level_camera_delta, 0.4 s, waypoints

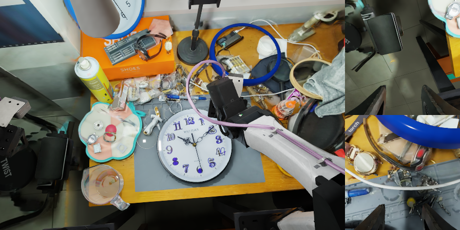R 164 698 246, 10 83 55, 99 -2 -15, 36. L -386 572 94, 0 100 -1, 96 0 -27, 35. Camera 760, 0 96 28, 100 0 0

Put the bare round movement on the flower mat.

R504527521501497500501 L500500500
